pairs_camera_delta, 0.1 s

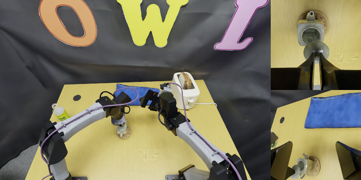R 70 60 801, -38 -46 80, 84 20 51, 87. L -81 200 821, 12 38 92, 99 -12 -8, 8. Camera 885, -2 -65 -76

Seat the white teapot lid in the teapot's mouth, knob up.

R: position x=+2 y=-2 z=+8 rotation rx=-0.3 ry=+1.1 rz=-0.9 grip=+1 | L: position x=-13 y=-12 z=+11 rotation rx=+9.9 ry=-4.6 rz=+4.3 grip=-8
